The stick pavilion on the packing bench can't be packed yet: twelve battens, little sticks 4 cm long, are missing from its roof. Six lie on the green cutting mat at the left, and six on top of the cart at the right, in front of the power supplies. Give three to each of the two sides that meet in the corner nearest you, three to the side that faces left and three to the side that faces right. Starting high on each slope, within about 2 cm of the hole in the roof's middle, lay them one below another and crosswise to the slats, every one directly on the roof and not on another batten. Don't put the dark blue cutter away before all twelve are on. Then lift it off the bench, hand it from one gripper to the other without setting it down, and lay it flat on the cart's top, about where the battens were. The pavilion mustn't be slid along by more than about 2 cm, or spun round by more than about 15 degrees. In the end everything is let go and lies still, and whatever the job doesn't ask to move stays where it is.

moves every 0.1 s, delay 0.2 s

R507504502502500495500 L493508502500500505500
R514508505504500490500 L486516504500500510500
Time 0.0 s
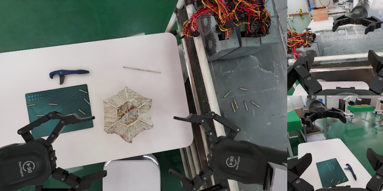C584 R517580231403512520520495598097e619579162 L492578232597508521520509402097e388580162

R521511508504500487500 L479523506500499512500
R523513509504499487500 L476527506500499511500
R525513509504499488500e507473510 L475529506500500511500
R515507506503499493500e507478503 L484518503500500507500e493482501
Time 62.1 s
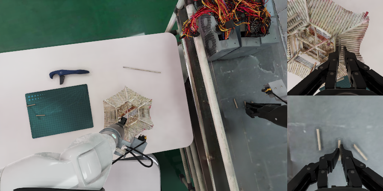C584 R618666250494598519596500528003e617545182 L491683227510599503456507411009e435563208

R485464498498484498500 L479473500497497502500e489485501
R479468498499486499500 L474479501498495502500e485487499
R478474496499486499500 L473484501498495503500
R476479494499487499500 L473488504499495503512
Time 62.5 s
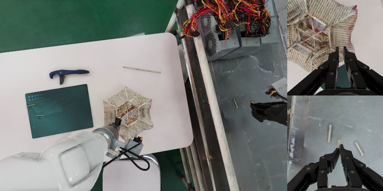C584 R612653249492598516587499548003e616539183 L484673226507600498459502409009e432557208

R472481493498486499500 L470492506499495502512
R471483492498487499500 L469494506499495502508
R469487493499487499500 L469496507500494502500
R467490492499486499500 L469499508501495502500
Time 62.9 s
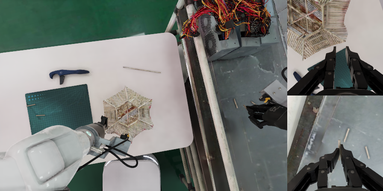C584 R601644246491599512577500564003e615534183 L472670227504600497465498406020e425553207

R469491492498486500500 L469500508501495502500e482490494
R467492493499486500500 L469502509502495502500e482491494
R464494493499486500500 L471502510502495501500
R465495493499487500500 L470503509502495501500
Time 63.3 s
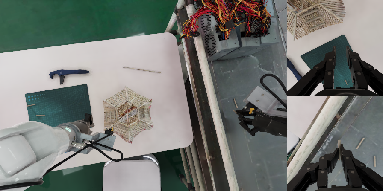C584 R589641242489599508564500577003e613531185 L460670230502600498472499404020e418552204

R465496493499486500500 L470505510502495501500
R464497492499486500500 L470507510503495502500
R465498492499486500500 L471507510503494502500
R465499492499486501500 L471507509503495501500
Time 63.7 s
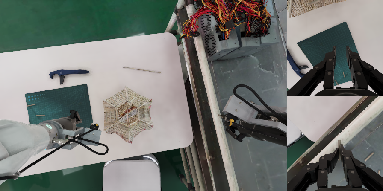C584 R575639238488599505548502588003e610529188 L448672233499600501479501402020e412551201

R463501492499486501500 L470507510503495501500
R464502491499486501500 L470508510503495501500
R464504491500486501500e485494512 L472508510504495501500
R463505492500486501500e484495512 L470509510504495501500
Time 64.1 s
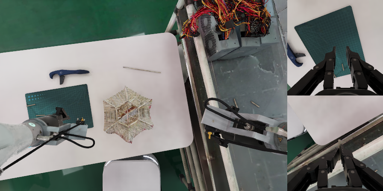C584 R561639235486599501531503595004e605528192 L437675236498600505485504401020e406553197

R465505493500486501500 L472509509504495501500
R465507493500486501500 L472510509504495501500
R464510492499486502500 L471512509505495501500
R465510493500486502500 L471512509504495501500
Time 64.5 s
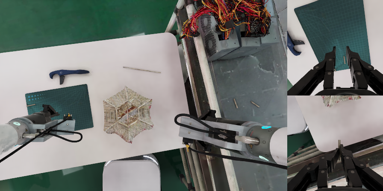C584 R548641231485599499513503599004e599527196 L425678239496599510492510401020e400555192

R466513494500487502500 L472512508504495501500
R466516494501486502500 L473513510504495501500
R467517494501487501500 L473513508504495501500
R468519495501487502500 L473514509503495500500
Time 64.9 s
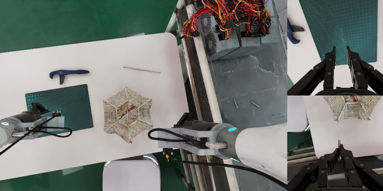C584 R535645229482598496493503600004e592530201 L414683242493599515499515401020e396557188

R468522496502486502500 L473516509503495500500
R472523497502487502500 L474515508503495500500
R473525497503487502500 L477516508503495500500
R474528499503487502500 L476518508503494500500
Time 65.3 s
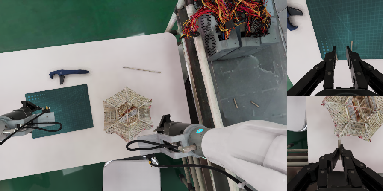C584 R523653227480598495475500597004e585536205 L403690245491598519505519402020e394561184

R476528498503487502500 L478518507503495500500
R480531499503488502500e489529505 L479519507502495500500
R482533500504487502500e492532503 L479521508502495499500
R483533499504488502500 L482521507502495499500
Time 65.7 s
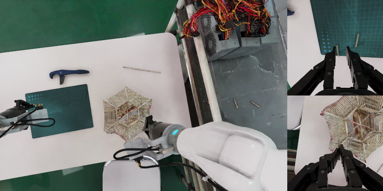C584 R514664227478598497458494591004e580544208 L393697247489597521512522403020e394565183

R489519499503494501500 L491512504502497499500
R493516500502497500500 L494511504502498500500
R494518501502497500500 L492513506502497500500
R494520500501497500500 L490515503501497500500
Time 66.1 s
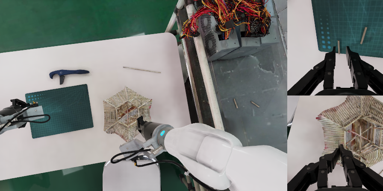C584 R509672228476597499449488585004e578552208 L387703249489597523517525405020e396570183

R495517500501497500500 L494512504501497499500
R496514500e497515498 L496509504
R497510499500498500500e499514498 L498506503
R498508499 L499506503
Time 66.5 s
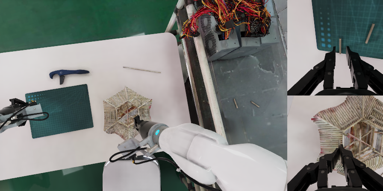C584 R507679228476597500446487583004e576556208 L383708250488596523520525405020e398574183

R498508500 L498506502501499500500
R498509500 L498506502
R497509500 L498506502
R497508500 L498505503
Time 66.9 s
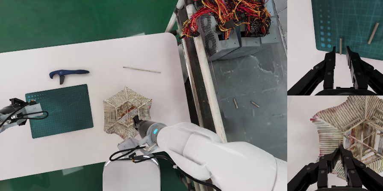C584 R507682228476597500446487583004e575560208 L382711250487596524521526406020e400576184

R499505499 L500503503
R500503499 L502501502
R501502499 L502500501
R501502499 L502500501
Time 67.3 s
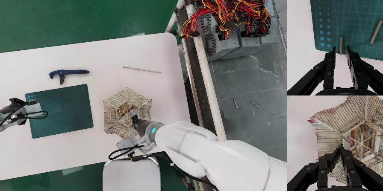C584 R506683228476597500446487583004e574561208 L381712250487596524521526406020e401578184

R500502499
R500502499
R501502499
R501502499
R501502499
R501502499
R501502499
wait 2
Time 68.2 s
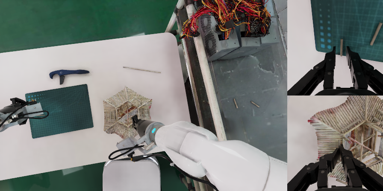C584 R506683228476597499445487583004e574561208 L382712251488596524521526406020e401578184

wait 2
R500503500501500500500 L499502500500499500495
R499505500 L499505500500499500495
R499505498 L500505501500499499495
R500503499 L502503502
L502502500
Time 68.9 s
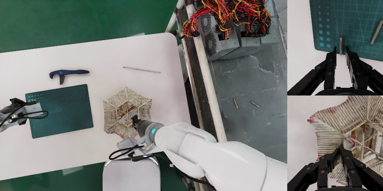C584 R506685228476597500445486582004e574562208 L380713251487596524521526406015e402579184

R500501500 L503503499
R500501500500500501514 L503503499500500500495
R500501500500500501506e502505498 L503503498500500500495
L503502498499501500495
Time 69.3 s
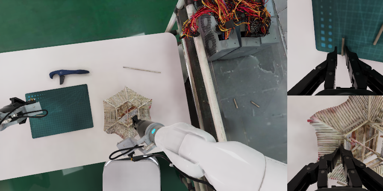C584 R506685228476597500445486582006e574563207 L380713251487596525523527406012e403579185

L502502498499501500495
L503502498500500499495
L502501499
L502501499
